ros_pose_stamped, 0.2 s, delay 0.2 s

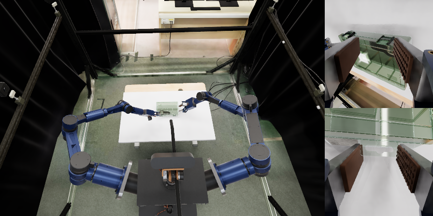R 600 -140 33, 15 54 -83, 99 -1 17, 39. L 505 61 103, 24 -58 -78, 20 81 -55, 40. Camera -144 39 1370, 49 -1 -87, -3 -100 0
right_pose: {position: {x: 0.6005, y: -0.1402, z: 0.0334}, orientation: {x: -0.662, y: -0.689, z: -0.259, w: 0.140}}
right_gripper: {position: 0.0393}
left_pose: {position: {x: 0.5054, y: 0.0613, z: 0.1025}, orientation: {x: 0.061, y: 0.941, z: -0.300, w: 0.146}}
left_gripper: {position: 0.0403}

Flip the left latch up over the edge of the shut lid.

right_pose: {position: {x: 0.6006, y: -0.1405, z: 0.0343}, orientation: {x: -0.662, y: -0.689, z: -0.259, w: 0.140}}
right_gripper: {position: 0.0754}
left_pose: {position: {x: 0.5052, y: 0.0616, z: 0.1038}, orientation: {x: 0.057, y: 0.941, z: -0.300, w: 0.147}}
left_gripper: {position: 0.0754}
